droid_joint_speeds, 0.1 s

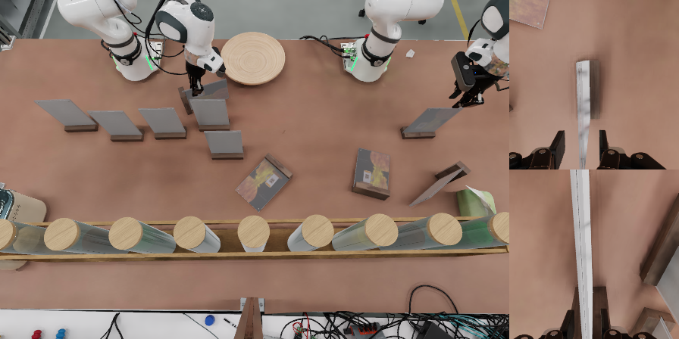R joints 23 -11 42 -156 -8 137 -39, 186 -232 113, 11 -25 -96, 94 35 1, 28. L joints 0 -35 29 -156 21 124 102, 311 711 233, 0 1 -100, -100 -2 0, 36. Camera 874 19 1046, -35 0 -94, -1 100 0

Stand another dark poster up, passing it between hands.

[-0.01, 0.01, 0.02, 0.01, -0.01, 0.00, 0.03, 1.00, 0.00, 0.00, 0.00, 0.01, 0.00, 0.00, 0.00, 0.60]
